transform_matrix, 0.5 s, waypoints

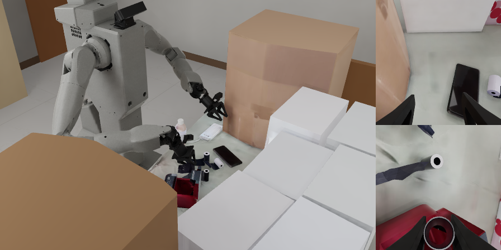R 567 -122 151, 38 35 -86, 89 11 44, 28. L 508 266 183, 88 -9 -46, -10 -99 0, 51. Camera 1328 -1269 1315, -47 68 -56, 82 57 0
right matrix: -0.254 0.890 0.379 0.567 0.928 0.114 0.354 -0.122 0.271 0.442 -0.855 0.151; gripper: 0.028
left matrix: 0.454 -0.103 0.885 0.508 -0.043 -0.995 -0.094 0.266 0.890 0.005 -0.456 0.183; gripper: 0.051

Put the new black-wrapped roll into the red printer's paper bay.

right matrix: -0.442 0.845 0.302 0.567 0.896 0.399 0.196 -0.204 0.045 0.357 -0.933 0.161; gripper: 0.023
left matrix: 0.452 -0.103 0.886 0.508 -0.045 -0.995 -0.093 0.265 0.891 0.002 -0.454 0.182; gripper: 0.052
